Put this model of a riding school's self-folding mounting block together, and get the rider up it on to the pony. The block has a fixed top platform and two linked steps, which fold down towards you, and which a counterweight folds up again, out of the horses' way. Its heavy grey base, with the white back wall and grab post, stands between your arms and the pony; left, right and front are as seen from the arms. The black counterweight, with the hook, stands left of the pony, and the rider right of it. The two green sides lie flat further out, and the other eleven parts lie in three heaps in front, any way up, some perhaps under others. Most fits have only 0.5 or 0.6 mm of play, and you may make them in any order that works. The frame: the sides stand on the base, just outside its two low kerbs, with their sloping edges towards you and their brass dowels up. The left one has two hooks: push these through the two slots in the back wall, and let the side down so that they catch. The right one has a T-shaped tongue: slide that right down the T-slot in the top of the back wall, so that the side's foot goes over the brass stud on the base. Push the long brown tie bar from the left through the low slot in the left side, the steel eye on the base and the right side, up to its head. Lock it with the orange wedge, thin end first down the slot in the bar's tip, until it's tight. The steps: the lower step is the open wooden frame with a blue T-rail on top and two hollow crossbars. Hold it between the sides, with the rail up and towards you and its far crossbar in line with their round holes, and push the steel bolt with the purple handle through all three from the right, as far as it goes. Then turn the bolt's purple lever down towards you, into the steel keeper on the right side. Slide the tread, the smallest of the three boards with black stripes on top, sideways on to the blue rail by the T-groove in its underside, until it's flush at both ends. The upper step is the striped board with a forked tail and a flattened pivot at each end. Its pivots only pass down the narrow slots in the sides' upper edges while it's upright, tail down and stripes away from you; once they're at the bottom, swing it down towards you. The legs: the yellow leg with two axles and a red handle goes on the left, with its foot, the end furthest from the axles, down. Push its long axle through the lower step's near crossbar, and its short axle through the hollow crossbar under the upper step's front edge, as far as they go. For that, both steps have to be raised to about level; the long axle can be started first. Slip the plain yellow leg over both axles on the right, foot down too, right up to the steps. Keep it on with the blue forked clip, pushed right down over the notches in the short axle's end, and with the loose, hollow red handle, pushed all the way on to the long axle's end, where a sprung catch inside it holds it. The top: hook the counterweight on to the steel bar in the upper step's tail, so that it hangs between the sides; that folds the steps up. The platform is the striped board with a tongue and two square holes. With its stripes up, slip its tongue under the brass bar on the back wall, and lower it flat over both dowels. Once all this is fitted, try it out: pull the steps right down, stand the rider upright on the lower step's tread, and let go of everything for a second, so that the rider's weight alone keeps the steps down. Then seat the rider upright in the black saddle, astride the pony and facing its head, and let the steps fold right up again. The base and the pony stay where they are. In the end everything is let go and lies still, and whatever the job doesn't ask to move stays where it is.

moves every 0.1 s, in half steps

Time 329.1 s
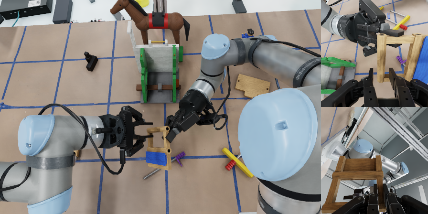C565 R500638289445480419559422479012 L489647300563574524503529404032

L508512502
L506510503
L505510502
L504508502
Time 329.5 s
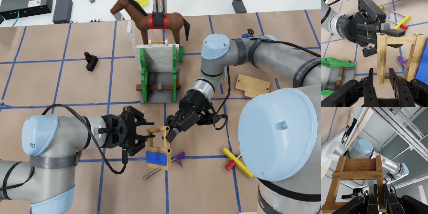C565 R500638289445480419559422479012 L490648300563574524503529404032

L504508502
L504506502
L504506502
L505508502
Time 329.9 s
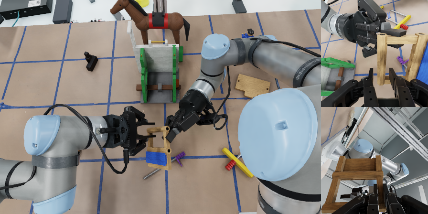C565 R500638289445480419559422479012 L491649300563574524503528404032

L505508502
L505508502
L504508502
L504508502
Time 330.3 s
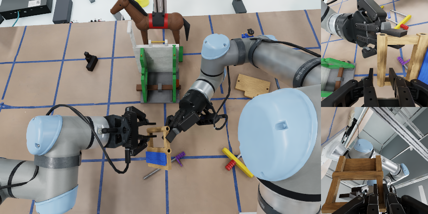C565 R500638289445480419559422479012 L491649300563574524503529404032

L504508502
L504506502
L503504501
hold
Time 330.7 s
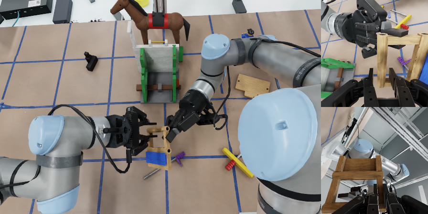C565 R500638289445480419559422479012 L492650301563574524503528404032

hold
hold
L498502501500498500468
L498502501500498500468
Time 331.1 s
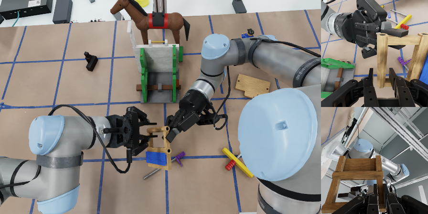C565 R500638289445480419559422479012 L492650301563574524503528404032

L498502501500498500468
hold
L500500500500500500481
L500500500500500500483
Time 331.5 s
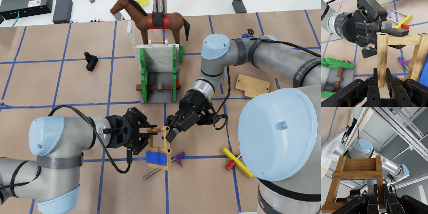C565 R500638289445480419559422479012 L492650301563573525504529404017

L500500500500500500483
L500500500500500500483
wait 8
R500498500500500500514
R500498500500500500509
R500498500500500500509
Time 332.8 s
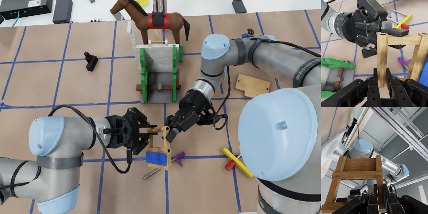C565 R500638289445480419559422479016 L492650301563574525504528404017

R500498500500500500509
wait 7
R508504509
R514506520
R521508529
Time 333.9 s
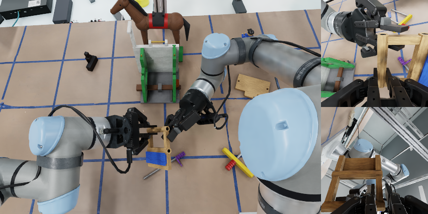C565 R501638290445480419559422479021 L492650301563574525504529404017

R525512536
R522510531
R522514531495502496500
R522516531491502492500
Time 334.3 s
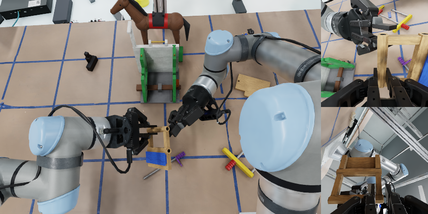C565 R503639294444480419559422479021 L492650301563573525504529404017

R525520532488504486500
R526522534487504485500
R524526526481508474500
R521532518474512466500
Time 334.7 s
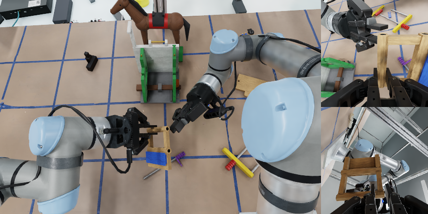C565 R506641297442480421553417482021 L492650301563573525504529404017

R519538510469514458500
R516542505465516453500
R517542502463518450500
R516544500462518448500
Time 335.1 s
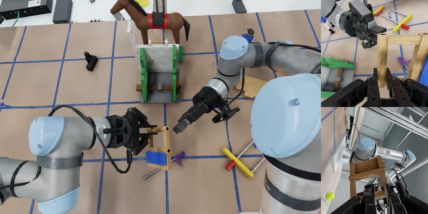C565 R508645298433481428535407492021 L492650301563573525504529404017

R516544500462518448500
R516546500462518448500
R516546500462518448500
R516546500462518448500
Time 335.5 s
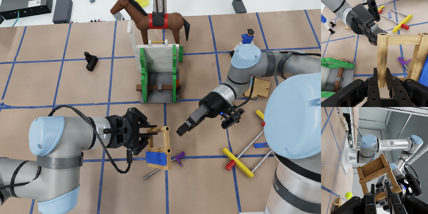C565 R510651298425486436514401505021 L492650301563573525504528404017

R518548499462518448500
R518548499462518448500
R518548499462518448500
R518548499462518448500
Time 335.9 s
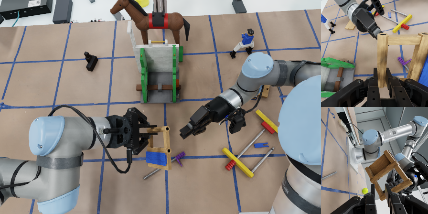C565 R512656298418493443494402521021 L492650301563573525504528404017

R518548499462518448500
R518550499462518448500
R518550499462518448500
R518550499462520448500
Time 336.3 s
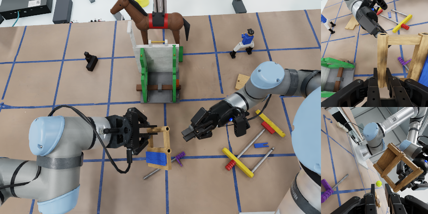C565 R514662298414503449475410537021 L492650301563573525504528404017

R518550499462520448500
R518548499462520448500
R518548499462518448500
R520548498462518448500
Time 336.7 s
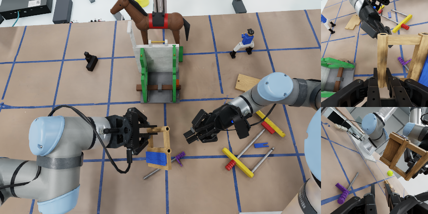C565 R516668298412515455460425552021 L492650301563573525504528404017

R520548498462518448500
R520546498463518450500
R515538498470514459500
R513534499472514463500
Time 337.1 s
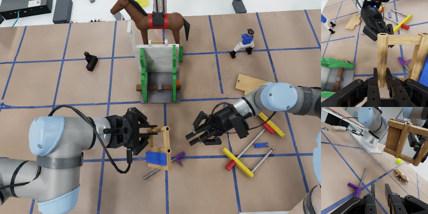C565 R518673297413526457451442565021 L492650301563573525504528404017

R512532498473512465500
R512530498475512468500
R512530498477512467500
R512528498478512469500
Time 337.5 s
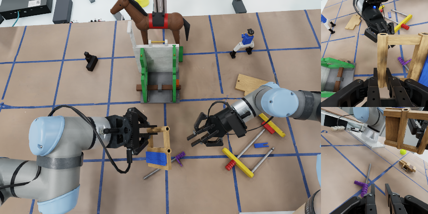C565 R520676297415533459447457573021 L492650301563573525504528404017

R511528499479510471500
R511524499481510474500
R508522498482508476500
R508520498483508478500
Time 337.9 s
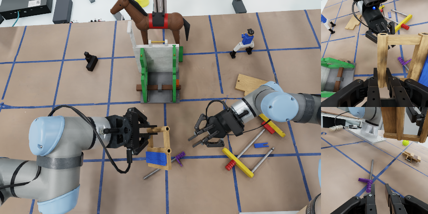C565 R521679297418540459446469578021 L492650301563573525504528404017

R508518498484506479500
R505518497486506480500
R505516497487506482500
R505514497488506484500
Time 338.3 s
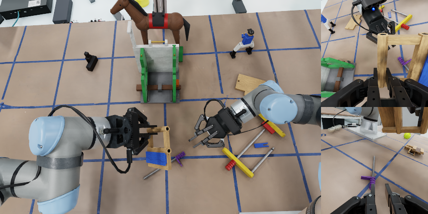C565 R522681297420544459446479581021 L492650301563573525504528404017

R505514497489506485500
R505512497489504485500
R503512498490504487500
R503510498490504487500
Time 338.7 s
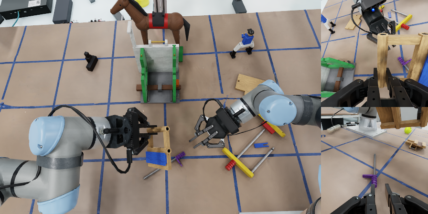C565 R522682297422547458447485583021 L492650301563573525504528404017

R503510498491504489500
R503510498491504489500
R503510498491504489500
R503510498491504489500
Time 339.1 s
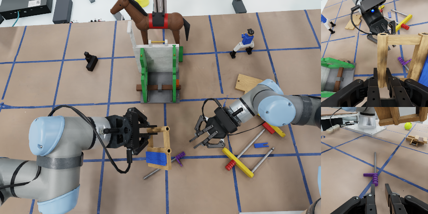C565 R523683297424549458447491585021 L492650301563573525504528404017

R503508498492502491500
R503508498492502491500
R503508498492502491500
R503508501492504491500
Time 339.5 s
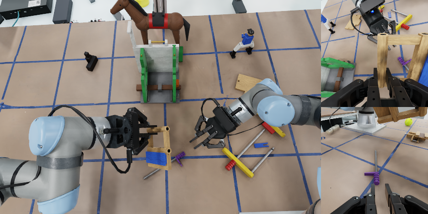C565 R523684296425551457448496585021 L492650301563573525504528404017

R503508501493504492500
R503508501496502493500
R500506500
R500504500
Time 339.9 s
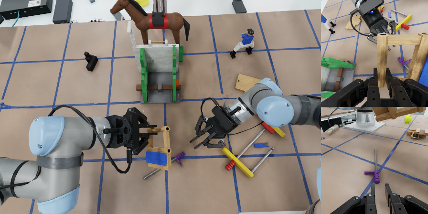C565 R523685297426552457449499586021 L492650301563573525504528404017

hold
hold
hold
hold
R494508494500500500510
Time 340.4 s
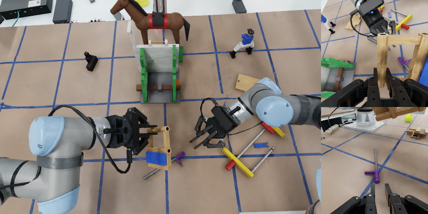C565 R523685297427552457449499586021 L492650301563573525504529404017

R487512489500500500510
R481518483500500500510
R477520479500500500509
R480518481
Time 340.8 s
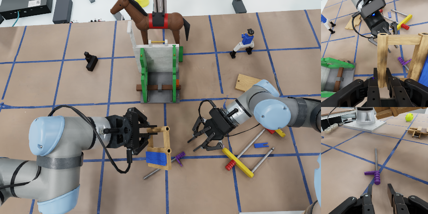C565 R522687295427553457449499586031 L492650301563573525504529404017

R480516481
R481516483
R480514486
R481514488
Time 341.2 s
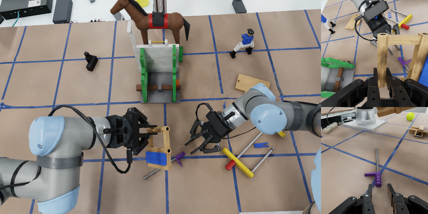C565 R519688293427553457449499586030 L492650301563573525504529404017

R481514488
R484512488
R487512489
R487510489
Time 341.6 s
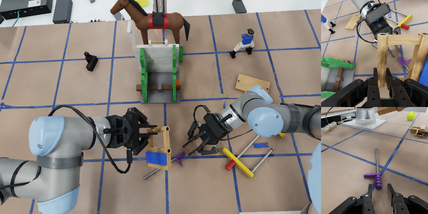C565 R518690292427553457449499586030 L492650301563573525504529404017

R488510491
R488508491
R491508492
R492506493
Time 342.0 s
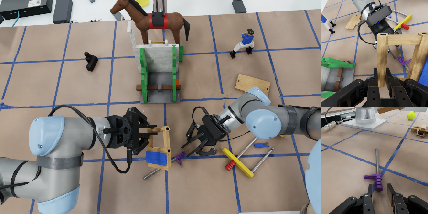C565 R516691292427553457449499586030 L492650301563573525504529404017

R492506493
R492506493
R492506493
R493506492
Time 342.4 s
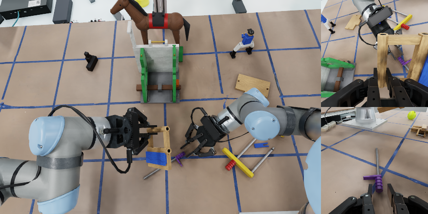C565 R515691291427553457449499586030 L492650301563573525504529404017

R494506494
R494506494
R494506494
R493506495
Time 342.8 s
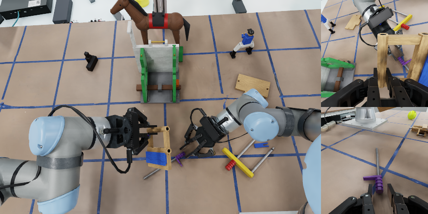C565 R515692291427553457449499586030 L492650301563573525504529404017

R493504495
R493504495
R494504494
R495504496
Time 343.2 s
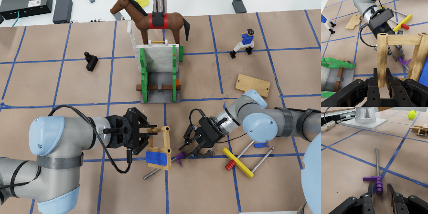C565 R514692290427553457449499586030 L492650301563573525504529404017

R498502497
R498502497
hold
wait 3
R499500498498500501469
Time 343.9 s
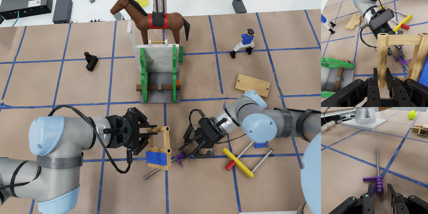C565 R514693290427553457449499586030 L492650301563573525504529404017

R499500498498500501469
R499500498498500501469
R500500500500500500470
R500500500500500500484
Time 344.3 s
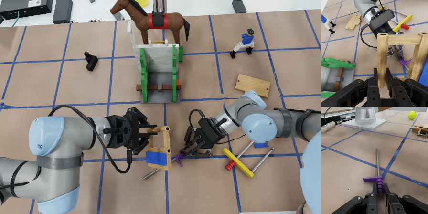C565 R514693290427552457449499586015 L492650301563573525504529404017

R501500502500500500484
R501500502500500500484
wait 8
R500488500
R500476500
R500470500
R500462500
R500458500
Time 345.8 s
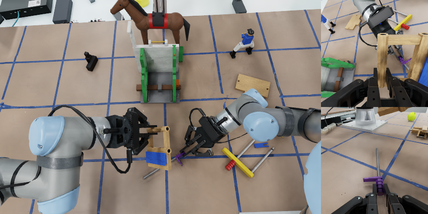C565 R514690290427552456449500586015 L492650301563573525504529404017

R500454500
R500458500
R500458500
R500460500
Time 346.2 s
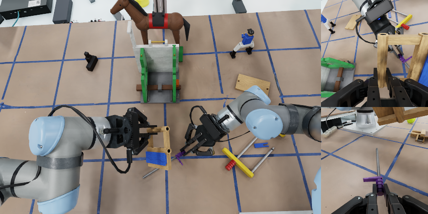C565 R514685290427552456449500586015 L492650301563573525504529404017

R500470500
R500478500
R500488500
R498492501
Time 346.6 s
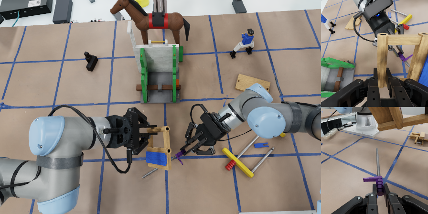C565 R514682290427552456449500586015 L492650301563573525504529404017

R498496501
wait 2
R507496512497504499490
R530490552488510495490
R566482605476522490490
R612472662463534487490
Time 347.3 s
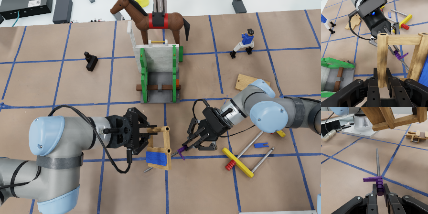C565 R517680295426552457452504588015 L492650301563573525504529404017

R659464704449544483490
R638468668458536487490
R668462676451540486490
R689458671447542488490
